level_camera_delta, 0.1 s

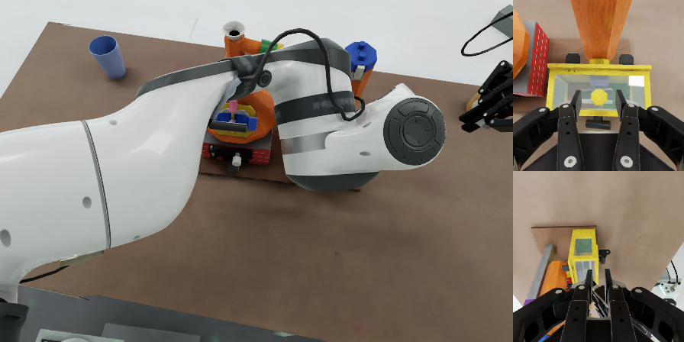R 371 459 335, -41 91 -1, -11 -6 -99, 17. L 184 569 368, 6 85 52, 100 0 -10, 46. Camera 763, 1 89 46, 100 -1 0

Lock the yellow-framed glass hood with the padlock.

R500500500500500500501 L481462482498494496501
